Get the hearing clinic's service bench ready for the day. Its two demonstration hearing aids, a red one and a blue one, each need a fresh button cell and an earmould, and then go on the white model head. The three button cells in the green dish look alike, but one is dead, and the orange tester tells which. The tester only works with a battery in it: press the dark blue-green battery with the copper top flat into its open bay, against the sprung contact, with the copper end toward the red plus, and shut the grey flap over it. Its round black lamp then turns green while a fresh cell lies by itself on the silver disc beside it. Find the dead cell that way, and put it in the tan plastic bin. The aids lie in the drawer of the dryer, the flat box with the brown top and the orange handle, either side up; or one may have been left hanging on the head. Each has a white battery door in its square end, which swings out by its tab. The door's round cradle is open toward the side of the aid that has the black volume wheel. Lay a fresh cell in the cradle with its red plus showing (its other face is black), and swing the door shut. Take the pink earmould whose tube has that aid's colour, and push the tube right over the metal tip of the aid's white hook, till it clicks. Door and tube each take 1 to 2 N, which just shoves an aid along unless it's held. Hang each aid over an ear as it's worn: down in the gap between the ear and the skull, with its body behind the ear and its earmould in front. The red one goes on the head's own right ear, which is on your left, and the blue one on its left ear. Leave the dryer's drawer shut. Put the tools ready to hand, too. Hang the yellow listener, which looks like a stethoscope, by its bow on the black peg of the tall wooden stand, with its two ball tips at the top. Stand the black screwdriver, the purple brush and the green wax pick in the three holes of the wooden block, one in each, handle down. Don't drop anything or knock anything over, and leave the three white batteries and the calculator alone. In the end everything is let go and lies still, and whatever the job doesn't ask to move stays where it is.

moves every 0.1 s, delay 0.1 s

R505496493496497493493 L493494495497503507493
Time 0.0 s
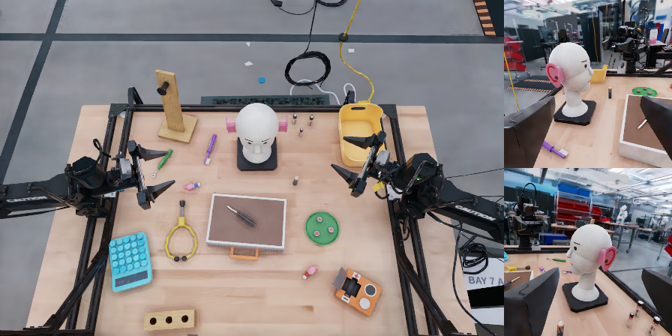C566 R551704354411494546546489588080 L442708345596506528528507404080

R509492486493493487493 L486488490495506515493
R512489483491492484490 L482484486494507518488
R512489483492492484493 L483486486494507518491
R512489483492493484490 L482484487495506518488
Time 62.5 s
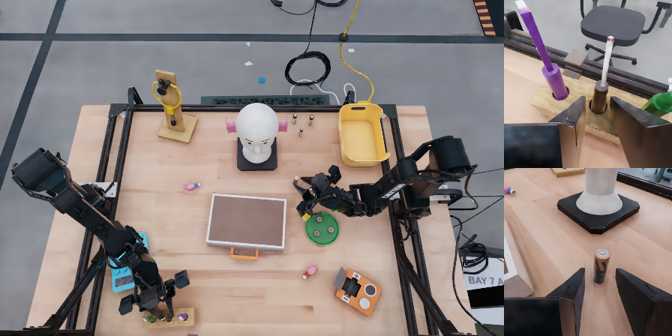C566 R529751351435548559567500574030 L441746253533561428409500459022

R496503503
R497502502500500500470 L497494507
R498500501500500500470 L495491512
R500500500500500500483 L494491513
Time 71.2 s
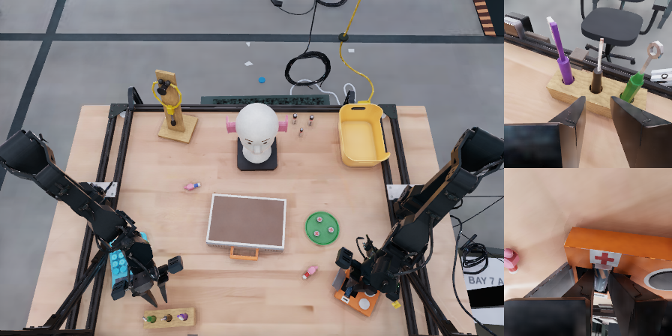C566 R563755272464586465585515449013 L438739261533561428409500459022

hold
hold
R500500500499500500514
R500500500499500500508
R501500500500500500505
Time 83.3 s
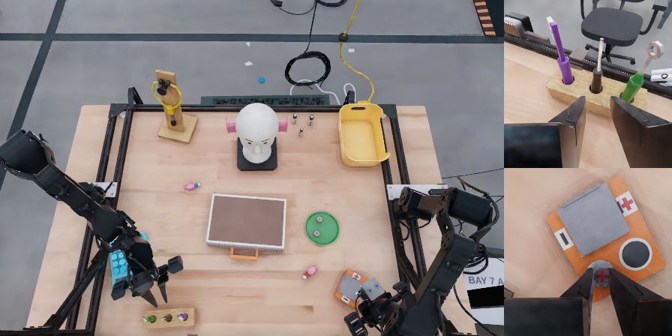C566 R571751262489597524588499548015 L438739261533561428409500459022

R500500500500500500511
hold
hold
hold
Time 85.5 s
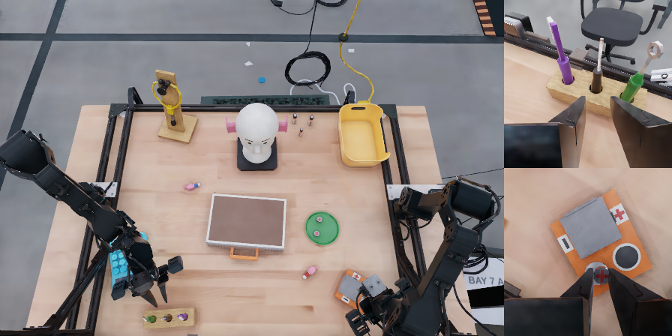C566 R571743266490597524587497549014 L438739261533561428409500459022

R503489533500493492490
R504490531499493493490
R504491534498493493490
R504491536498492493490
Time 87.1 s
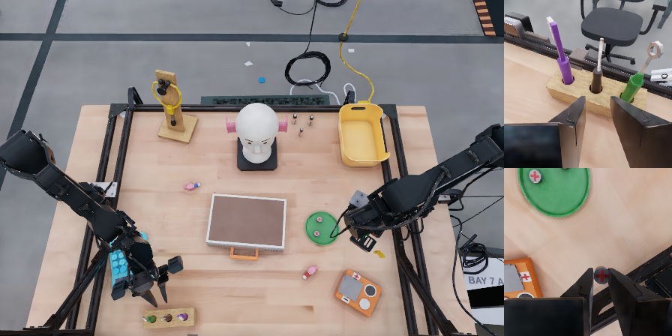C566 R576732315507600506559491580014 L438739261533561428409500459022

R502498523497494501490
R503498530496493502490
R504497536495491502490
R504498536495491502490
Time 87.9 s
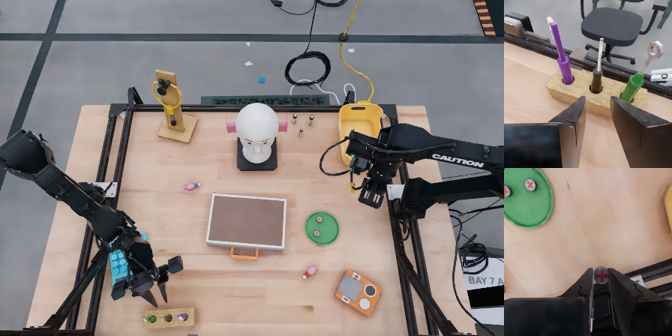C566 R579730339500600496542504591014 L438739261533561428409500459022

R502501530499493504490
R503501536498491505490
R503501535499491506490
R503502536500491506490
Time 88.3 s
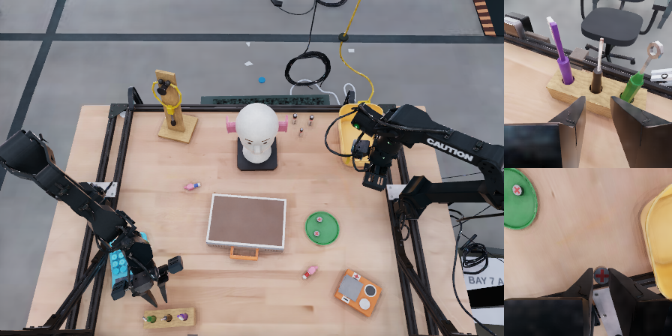C566 R579731351494600493533509594015 L438739261533561428409500459022

R503503537501491507490
R502502523501495504490
R501502523502494504490
R501503530503493505490
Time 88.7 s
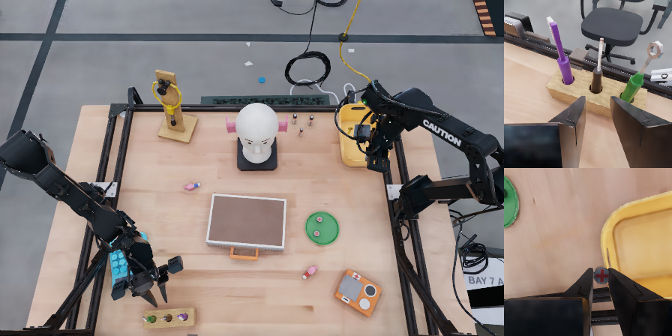C566 R580732362488599493524510597015 L438739261533561428409500459022

R503504538504491507490
R502502524502494504490
R502503523503495504490
R502505530505493505490
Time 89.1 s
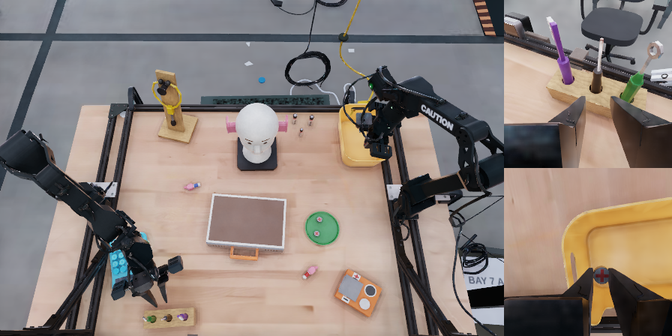C566 R581733373481598495514508599015 L438739261533561428409500459022

R503506535506492505490
R502513532506493504490
R501520528506494504490
R501515515503496502490
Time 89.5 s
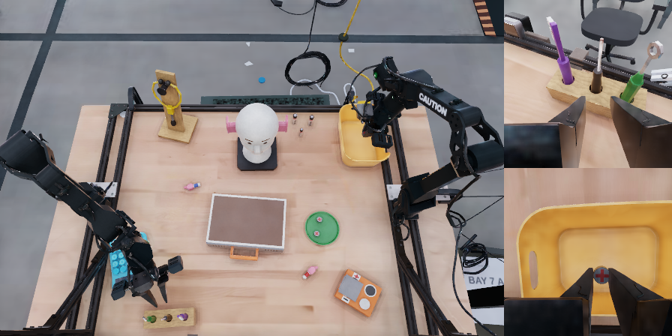C566 R582738386474597502504499600015 L438739261533561428409500459022

R500516505
R500520500
R501519501
R500515501
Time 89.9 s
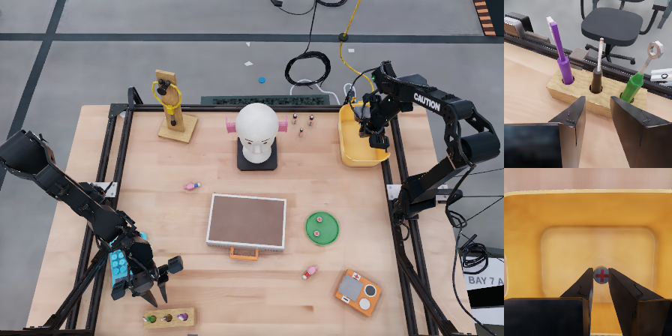C566 R582745387474596502503499600015 L438739261533561428409500459022

R500514500
R500513500
R500510500
R500508500
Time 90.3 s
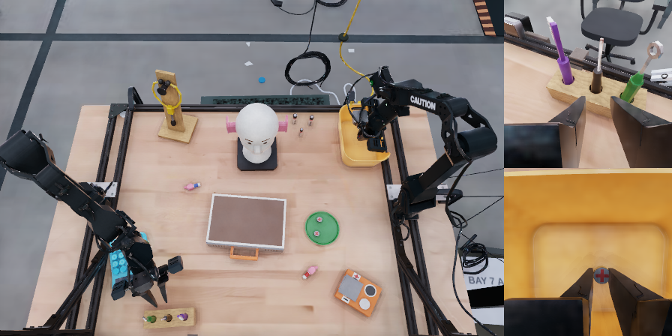C566 R582750388474596502503499600015 L438739261533561428409500459022

R500507499
R501506500
R501504500
R500505500
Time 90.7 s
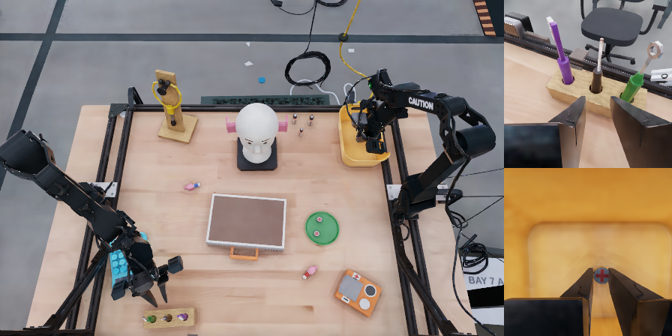C566 R582752387474596502503499600015 L438739261533561428409500459022

R500505500
R500505500
R500503500500500500514
R500501499500500500513
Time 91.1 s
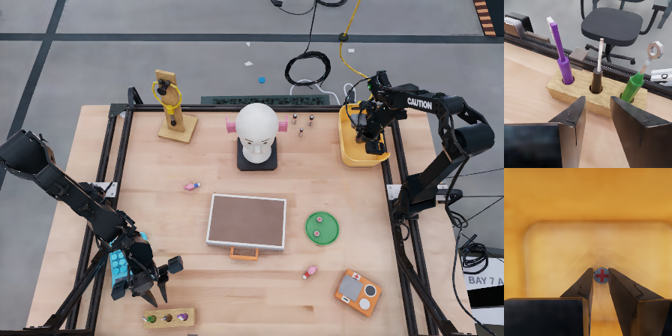C566 R582753388474596502503499600016 L438739261533561428409500459023

R501500499500500500510
hold
hold
hold
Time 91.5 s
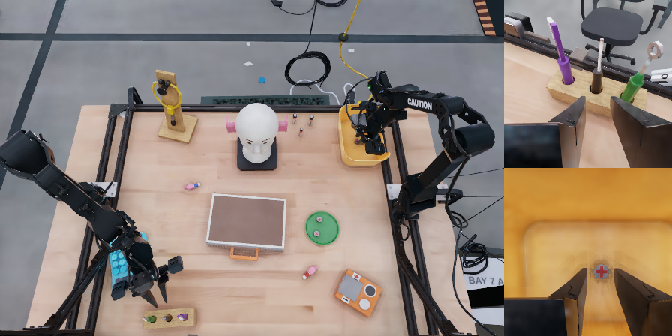C566 R582753387474596502503499600026 L438739261533561428409500459023

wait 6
R503486500
R508471500
R510464500
R509465500
R505467494500500499500
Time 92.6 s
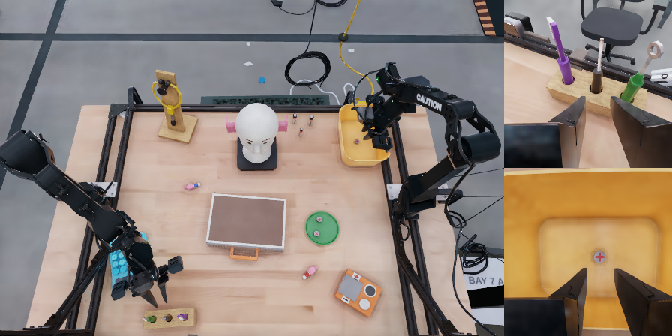C566 R585741387474596502503499600026 L438739261533561428409500459023

R501469488499501498500
R492480478498502497500
R486488472499503497500
R483493467498503496500
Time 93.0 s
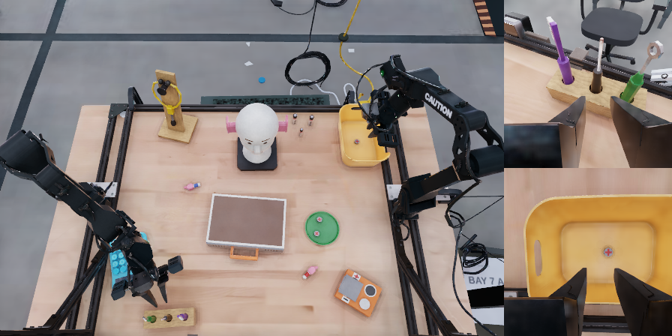C566 R583732380477597501504500600026 L438739261533561428409500459023

R484495467499503496500
R483496467500503496500
R484497469500503497500
R484498469500503497500
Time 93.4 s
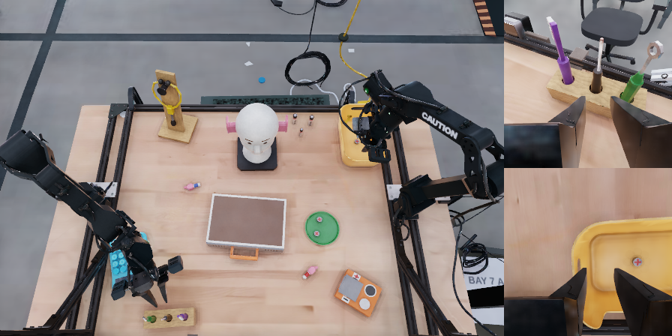C566 R576731367482598501509501600026 L438739261533561428409500459023

R483500469501503498500
R482501468501504498500
R489501480
R489502480501502500500
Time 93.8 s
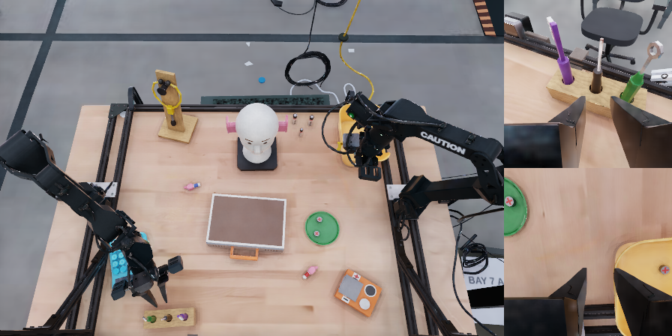C566 R570731355486599502513500599026 L438739261533561428409500459023

R486504474502502500500
R483505469502503500500
R484506470502504500500
R483507469502503501500
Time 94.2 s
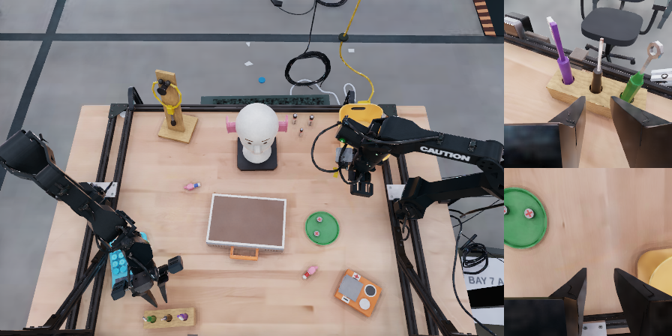C566 R564733345486599506515497599026 L438739261533561428409500459023

R483508468502504501500
R489505480501503501500
R489507481500502502500
R486510476501502503500
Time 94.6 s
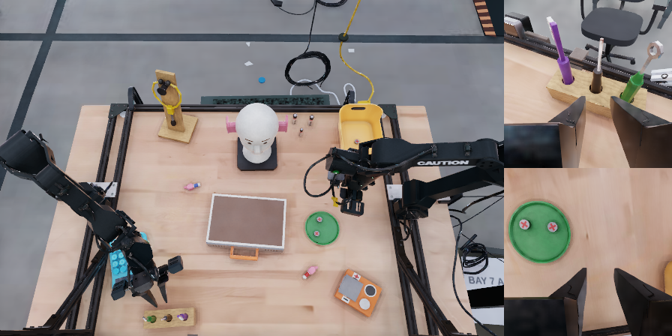C566 R559735335485599508519495598026 L438739261533561428409500459023

R483512469501503503500
R489507481501503502500
R490509481500502502500
R487512476500503503500
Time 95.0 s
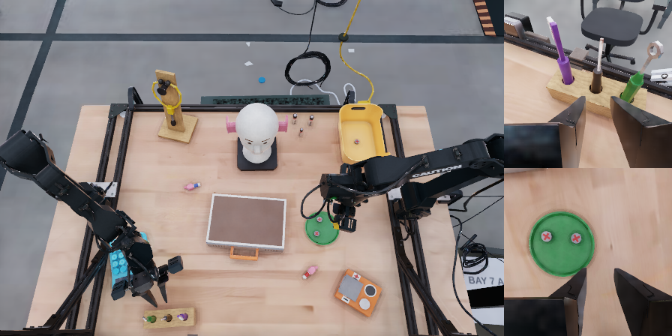C566 R554739326482598510522494597026 L438739261533561428409500459023

R484513472500503504500
R490508483
R492507487499501502500
R493508487499501502500
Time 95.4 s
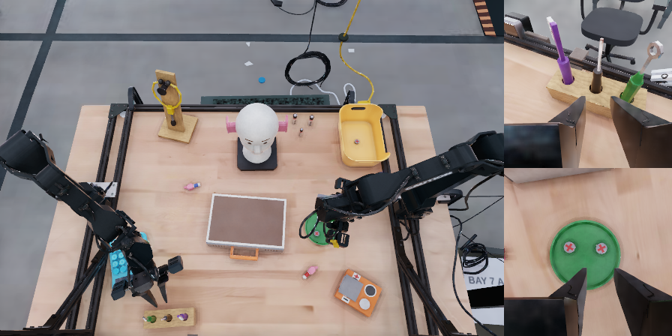C566 R550743318479597510525495597026 L438739261533561428409500459023

R493509486499502502500
R494507489
R495505492500501501500
R495504493
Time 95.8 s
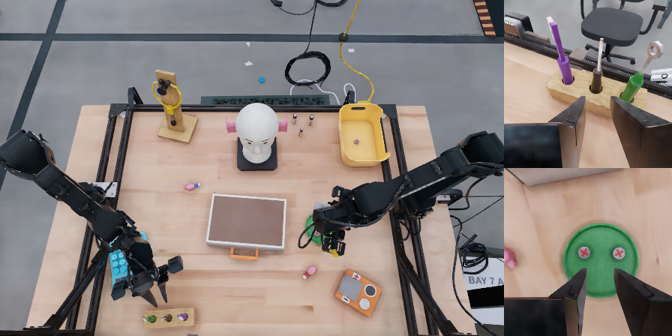C566 R547746313477597510527497596026 L438739261533561428409500459023

R496503494500501501500
R497502495
R497502496499501501500
R498502496
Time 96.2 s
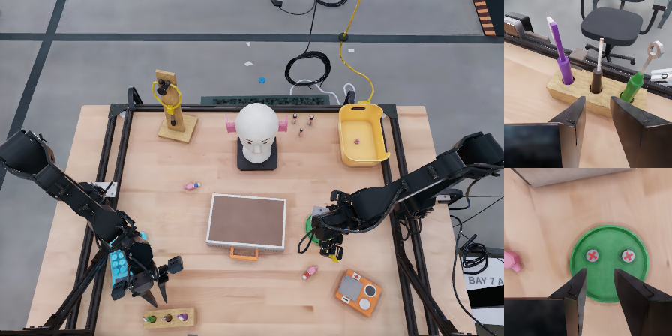C566 R546747311476597510528497596026 L438739261533561428409500459023

R497502496
R498502496500500501500
R498501498
hold
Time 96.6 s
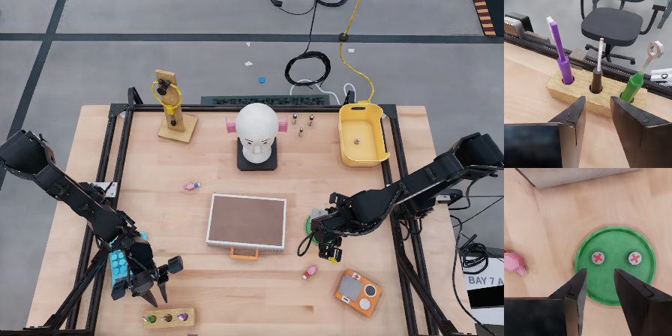C566 R545748310475596510528498596026 L438739261533561428409500459023

hold
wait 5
R497507501
R495513502
R495512501
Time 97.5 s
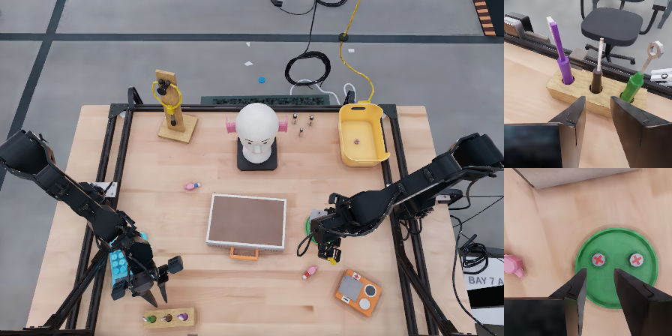C566 R544751310475596510529498596026 L438739261533561428409500459023

R496510500
R497509500
R498508501
R498506501
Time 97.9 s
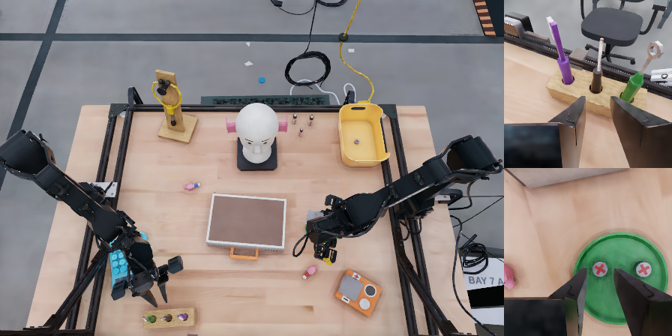C566 R543754310475596510529498596026 L438739261533561428409500459023

R499505500
R499505500
R499505500
R499504500
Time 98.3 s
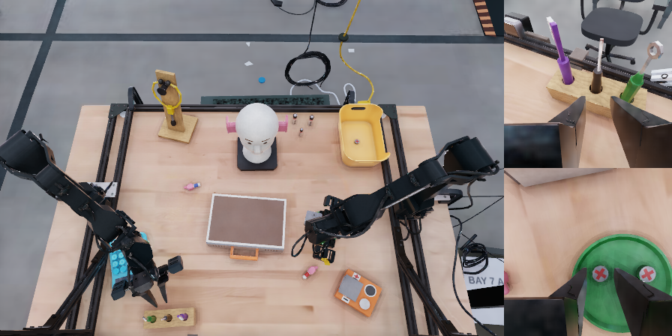C566 R542756311475596510529498596026 L438739261533561428409500459023

R499504500
R499502500500500500473
R500501500500500500473
R500500499500500500485
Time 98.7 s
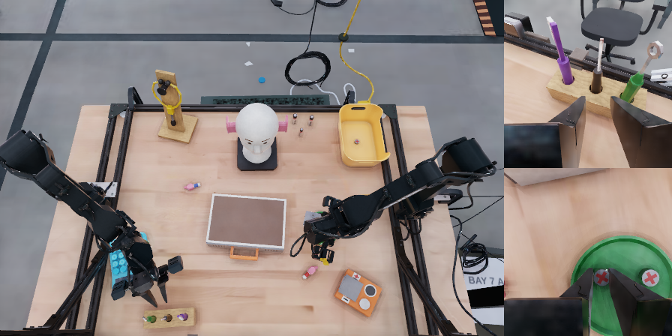C566 R542757311475596510529498596015 L438739261533561428409500459023

R501500500500500500486
R500500500500500500486
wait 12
R501486498
R503473497
R509473486499504499490
R515481476498508498490
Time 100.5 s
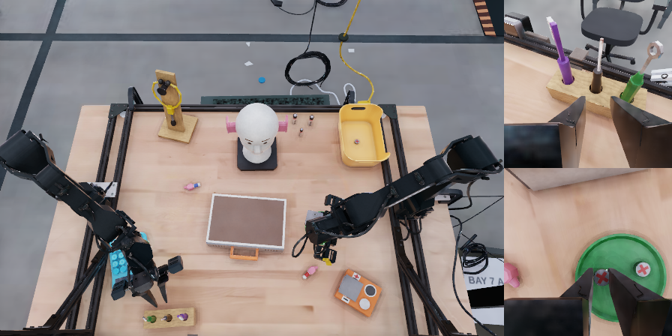C566 R544750309476597510530497596015 L438739261533561428409500459023

R514486475498508498490
R515490475498508498490
R516491472499509498490
R517491470499510498490
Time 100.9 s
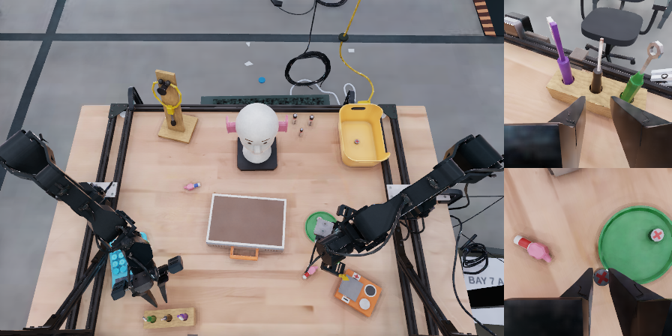C566 R550745298480597511541498591015 L438739261533561428409500459023

R518493470499510499490
R519496469500510499490
R519496468500510500490
R512497480500506500490
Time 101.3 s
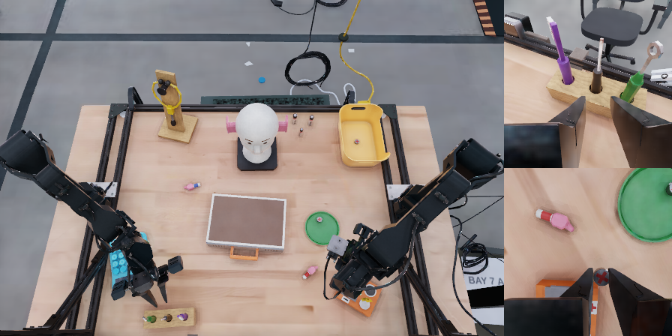C566 R557743286483598514553497585015 L438739261533561428409500459023

R511499480500506500490
R515501475501508500490
R518501469501509501490
R518503469501509502490
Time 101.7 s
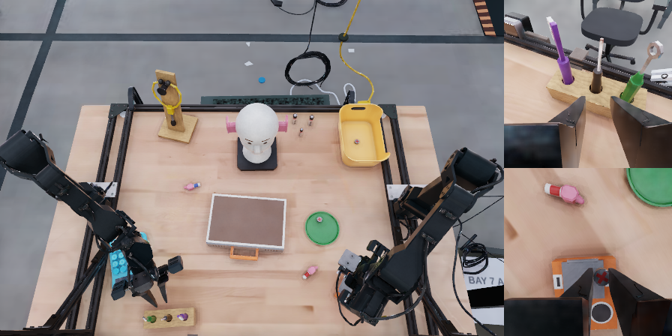C566 R563743276484597516562497579015 L438739261533561428409500459023

R517504471501508502490
R515504476500508502490
R511503482500506502490
R507506487500504501490
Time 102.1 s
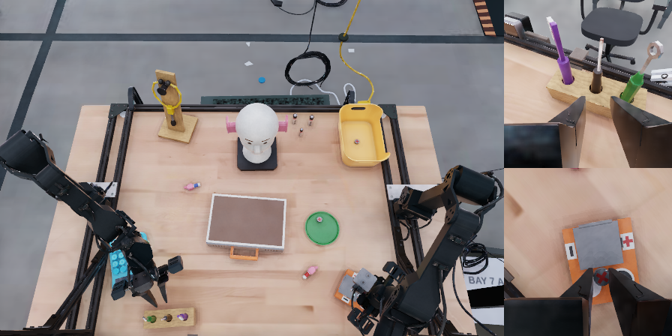C566 R569745267483597519569498572015 L438739261533561428409500459023

R505508491500503501490
R504509493
R503507494500502501490
R502505495
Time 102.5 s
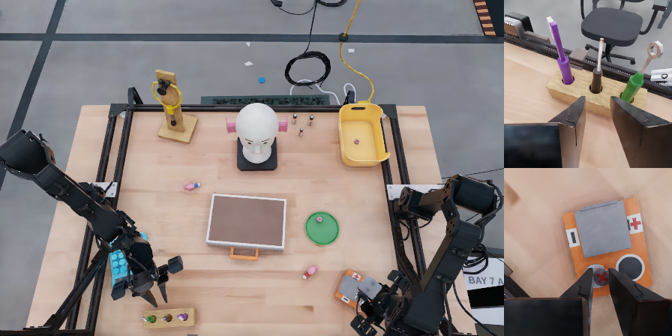C566 R571748264483596520571498570015 L438739261533561428409500459023

R501504496
R502504497
R502503497500501500490
R501503499
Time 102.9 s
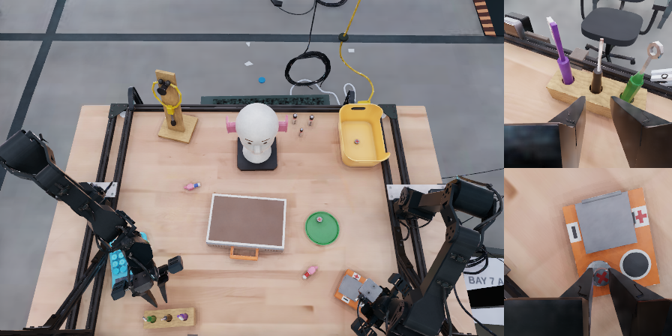C566 R571750262483596521572498569015 L438739261533561428409500459023

R500504500
R500504500
R500502500500500500514
R500501500500500500513
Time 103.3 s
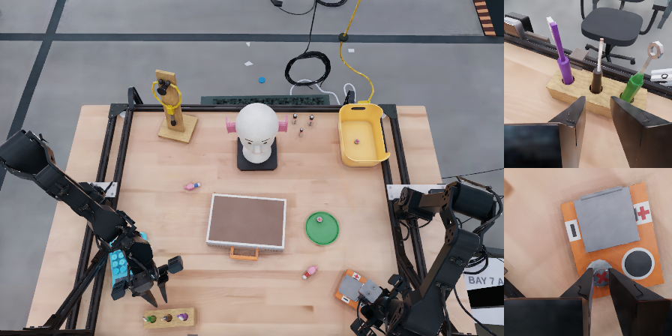C566 R571751262483596521573498569016 L438739261533561428409500459023

R500500500500500500510
hold
hold
hold
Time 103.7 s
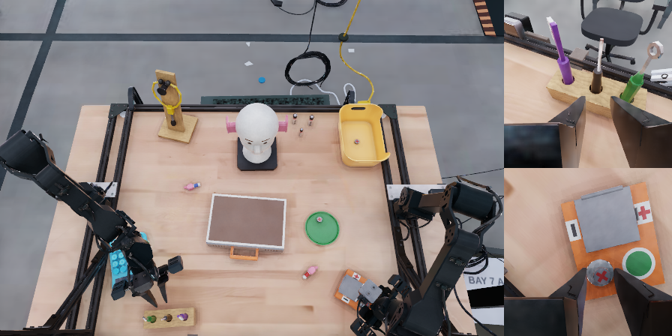C566 R571751262483596521573498569026 L438739261533561428409500459023

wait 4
R501501500
R502502501
R501502500500500500473
R500501500500500500473
R500500500500500500486
R500500500500500500486
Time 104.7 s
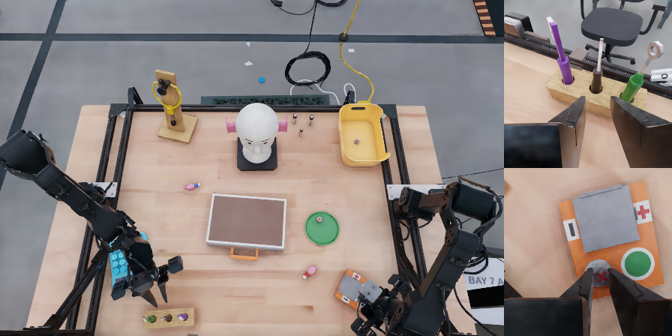C566 R571752262483596521573498569015 L438739261533561428409500459023

R500500500500500500486
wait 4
R496487503
R493475506500499500490
R483478512500496498490
R475487518500494497490
R471493521499493497490
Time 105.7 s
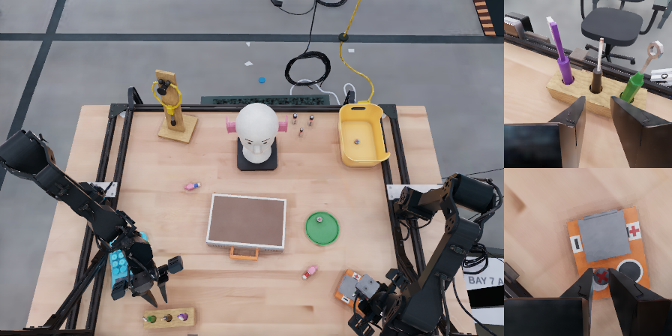C566 R565744267484597520570496572015 L438739261533561428409500459023

R472494521499493497490
R471495521499493497490
R470494522499494497490
R481496514500496499490
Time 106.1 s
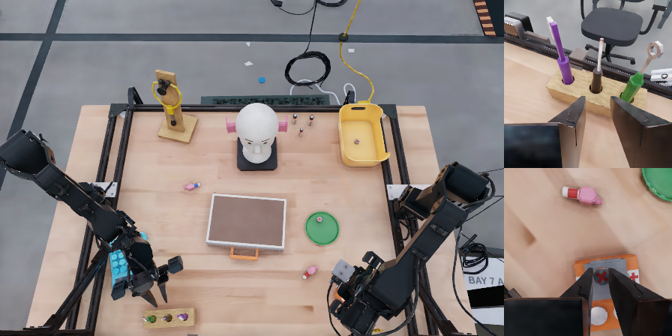C566 R554742275487598517563495578015 L438739261533561428409500459023

R481496513499495499490
R477497517499494499490
R470496522499493498490
R482497513500496499490
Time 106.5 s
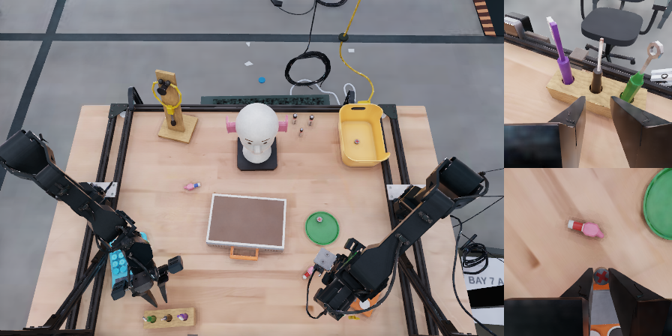C566 R545741282488598515556495582015 L438739261533561428409500459023

R481497513499496499490
R476497517499494499490
R469496522499493499490
R482498513499495500490
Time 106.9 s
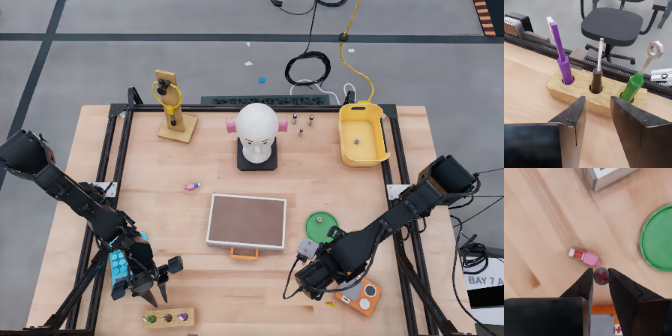C566 R535740288488599512550495586015 L438739261533561428409500459023

R482498513499496500490
R476498517499494500490
R469497522499493500490
R482499513499495500490
